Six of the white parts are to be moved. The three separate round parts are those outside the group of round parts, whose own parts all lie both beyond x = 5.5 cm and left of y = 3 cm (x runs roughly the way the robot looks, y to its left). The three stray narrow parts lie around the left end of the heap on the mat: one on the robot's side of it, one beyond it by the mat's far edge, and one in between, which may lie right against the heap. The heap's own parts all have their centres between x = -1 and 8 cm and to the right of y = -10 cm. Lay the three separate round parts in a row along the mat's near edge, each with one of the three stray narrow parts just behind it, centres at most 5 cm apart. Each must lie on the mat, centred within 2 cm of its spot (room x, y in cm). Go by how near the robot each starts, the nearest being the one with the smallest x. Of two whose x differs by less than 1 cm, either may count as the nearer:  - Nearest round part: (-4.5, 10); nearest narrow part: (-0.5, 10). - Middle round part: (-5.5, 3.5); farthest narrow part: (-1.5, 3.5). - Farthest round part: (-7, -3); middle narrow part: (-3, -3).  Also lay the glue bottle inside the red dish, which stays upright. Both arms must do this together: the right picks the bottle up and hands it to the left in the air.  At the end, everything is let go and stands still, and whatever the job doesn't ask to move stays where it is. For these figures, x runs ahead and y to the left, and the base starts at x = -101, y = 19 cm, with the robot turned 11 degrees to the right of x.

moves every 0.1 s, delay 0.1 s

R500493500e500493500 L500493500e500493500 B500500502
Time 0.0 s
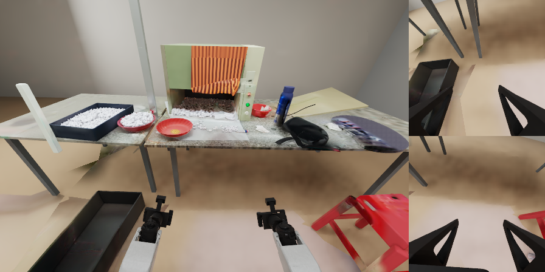C532 R589689361510561579599483501089e580659210 L447690363493561579598517495090e449658212 E500531

R502485500e501486500 L500487499e500486499
R502479501e501480501 L500482499e500480499
R502477501e501477501 L500479499e500477499
R502476501e501477501 L500479499e501477499
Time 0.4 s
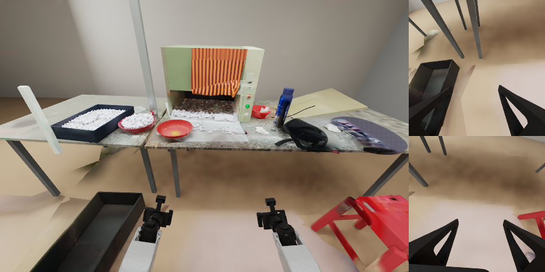C531 R591688357509561579599483502089e583657206 L448687358492561579598518496090e453657206 E500531

R502476501e501477501 L501479499e501477499
R502476501e501477501 L500478499e501477499
R502476501e501477501 L500478499e501477499
R502476501e501477501 L501479499e501477499
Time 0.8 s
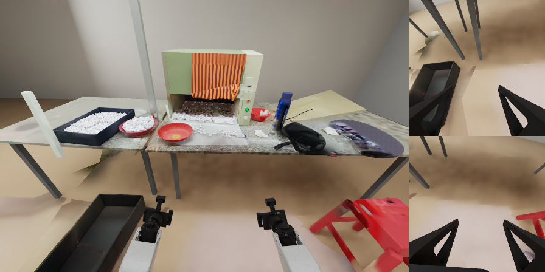C532 R587689361510561579599483501089e578658210 L445689363493561579598518495090e448658212 E500531

R501476501e501477501 L501479499e501477499
R501476500e500477500 L500479499e501477499
R501477500e500477500 L500478499e501477499
R501477500e500477500 L501478499e501477499
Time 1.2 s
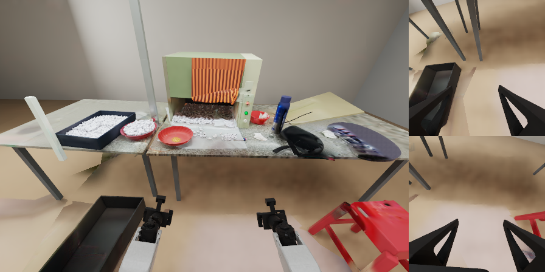C531 R591688360510561579599483501089e582657209 L449688362493561579598518495090e452657211 E500531

R501477500e501477500 L501479499e501477499
R501477500e501477500 L500479499e501477499
R501476501e500477501 L500479499e501477499
R501476501e500477501 L500479499e501477499
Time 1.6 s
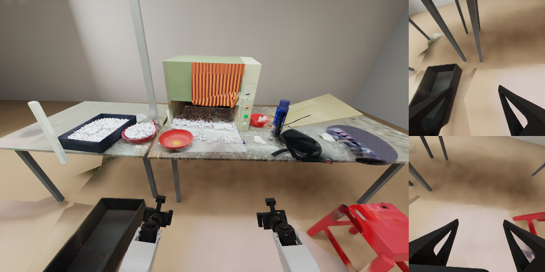C532 R588682360510561579599483501089e579651208 L446682362493561579598518495090e448651211 E500531

R501476500e500477500 L500478499e501477499
R501477500e500477500 L501478499e500477499
R500477500e501477500 L501478500e500477500
R500477500e501477500 L500478500e500477500
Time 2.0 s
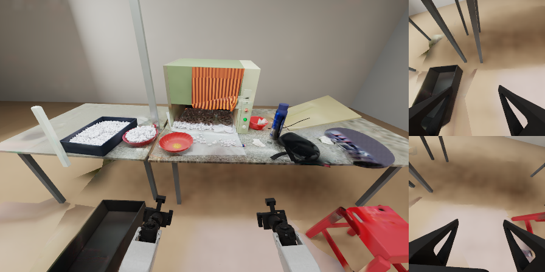C532 R586689360509561579599483501089e578659208 L443689361493561579598518496090e447658210 E500531

R501477500e500477500 L500478499e500477499
R501477500e500477500 L500478499e500477499
R501476501e500477501 L501478499e500477500
R501477500e501477500 L501477500e501477500
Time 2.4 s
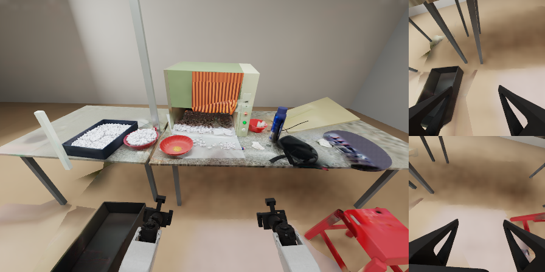C532 R586687366508561579599483503089e581657214 L444687365491561579598518497090e451656213 E500531

R500477500e501477500 L501477500e501477500
R501477500e500477500 L500478500e500477500
R500477501e500477501 L500478499e500477499
R501477500e500477500 L500477499e500477499
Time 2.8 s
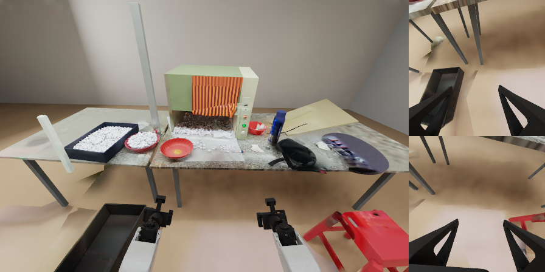C532 R588686363509561579599483501089e579656211 L445686365493561579598518495090e449655213 E500531

R501476500e501477500 L500478499e500477499
R501476500e501477500 L500478500e500477500
R501477501e500477500 L501478500e501477500
R501477500e500477500 L501478499e501477500
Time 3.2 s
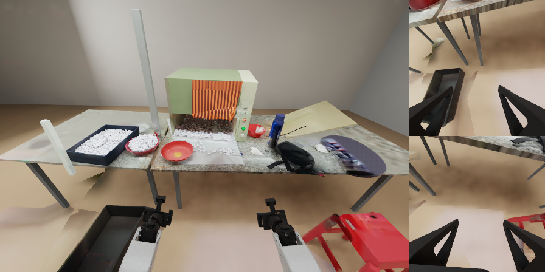C531 R589686360510561579599483501089e580656209 L447686362493561579598518495090e450656211 E500531

R501477500e500477500 L500478499e500477499
R501477500e501477500 L500478499e500477500
R501477500e500477500 L500478500e500477500
R501476500e500477500 L500478500e500477500
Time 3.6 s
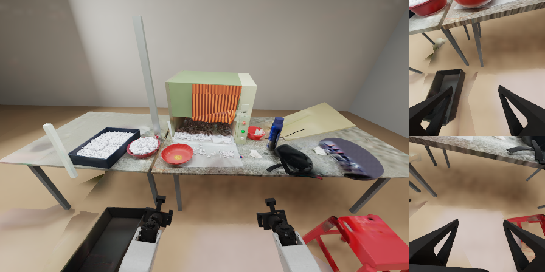C532 R588688359510561579599483501089e579657208 L446688362493561579598518495090e448657210 E500531

R501476501e500477500 L500477499e500477499
R501477501e501477501 L501477499e501477499
R501477500e501477500 L501478499e501477499
R501476500e500477500 L500478500e500477500
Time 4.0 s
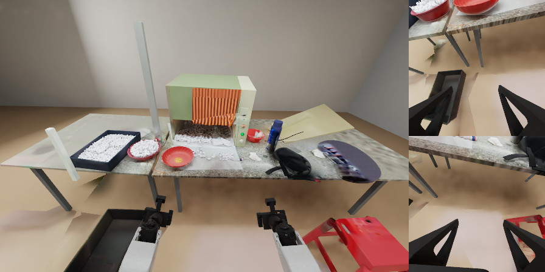C532 R586688362509561579599483501089e577657210 L443688363493561579598518495090e447657212 E500531

R501477500e500477500 L500478500e500477500
R500477500e500477500 L500478499e500477500
R500477500e501477500 L500478499e500477499
R501477500e501477500 L500478499e500477500
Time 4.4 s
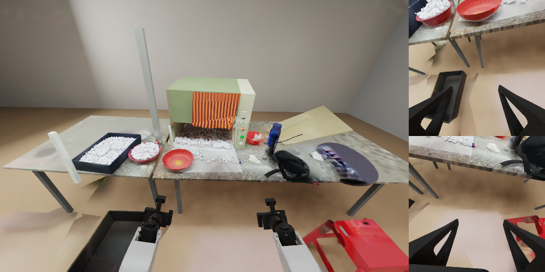C532 R587689362510561579599483501089e578658211 L445689364493561579598518495090e448658213 E500531

R501477500e500477500 L501478500e501477500
R501476501e500477501 L501478500e501477500
R501476501e500477501 L500477500e500477500
R501476500e501477500 L500477499e500477499
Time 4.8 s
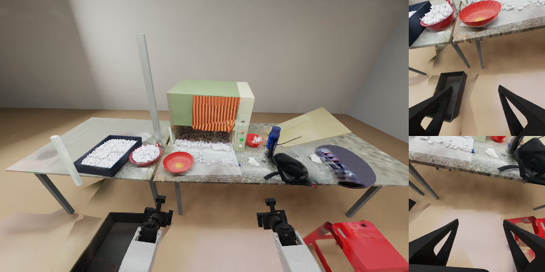C531 R587688363509561579599483502089e579657212 L445688364492561579598518496090e449657213 E500531

R500477500e501477500 L500477500e500477500
R501477500e500477500 L500478500e500477500
R500477500e500477500 L500478500e500477500
R501477500e500477500 L500477499e500477499
